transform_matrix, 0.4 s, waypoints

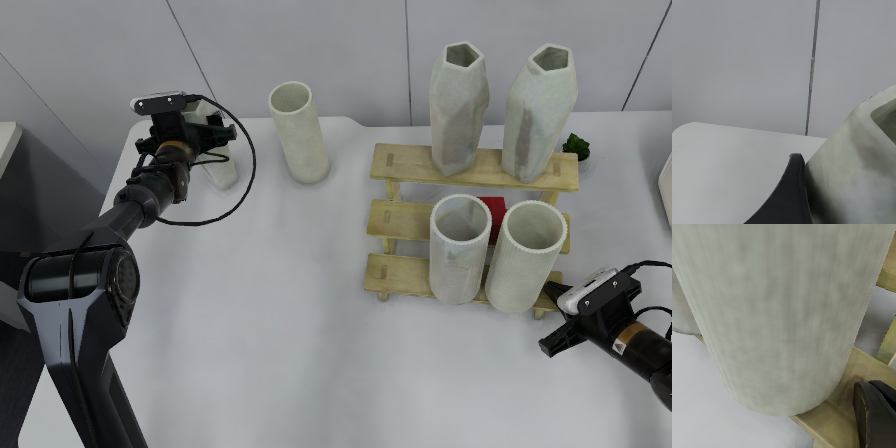R 344 -190 65, 71 51 -49, 60 -80 2, 0. L 608 396 171, 89 13 -43, 15 -99 1, 71. Camera 5 -2 862, 49 17 -86, 8 -99 -14
right matrix: 0.381 0.596 0.706 0.344 0.304 -0.802 0.513 -0.190 0.873 0.019 -0.487 0.065; gripper: 0.000
left matrix: 0.426 0.150 0.892 0.608 0.072 -0.989 0.132 0.396 0.902 0.008 -0.432 0.171; gripper: 0.071

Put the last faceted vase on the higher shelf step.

right matrix: 0.468 0.585 0.662 0.331 0.335 -0.811 0.480 -0.199 0.818 -0.003 -0.575 0.040
left matrix: 0.432 -0.022 0.901 0.549 -0.007 -1.000 -0.021 0.294 0.902 0.003 -0.432 0.284; gripper: 0.029
